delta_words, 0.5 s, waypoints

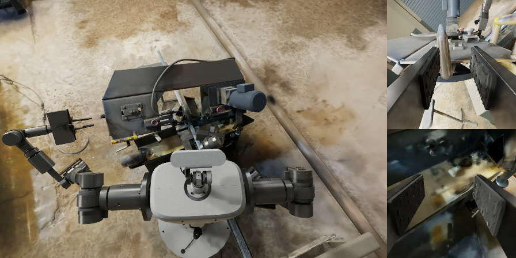R 143 1269 677, 27 68 69, 96 -13 -25, 48. L -531 963 564, 92 19 33, 11 70 -71, 29. Camera 1875, 0 88 48, 100 0 0

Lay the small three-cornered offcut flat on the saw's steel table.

R right 70 down 86 away 62 tipaway 2 cw 21 tipleft 7 close 2 L right 7 up 10 away 18 tipnear 1 ccw 1 tipleft 2 close 1
